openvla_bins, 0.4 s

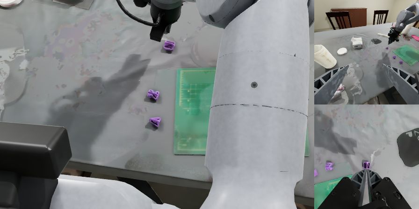R 20 -178 914, 1 31 95, 33 -90 29, 0. L -437 -56 713, 50 -46 73, 85 41 -32, 83. Camera 858, -17 -35 -92

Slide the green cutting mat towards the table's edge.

162 134 131 133 137 113 0 128 128 128 128 128 128 255
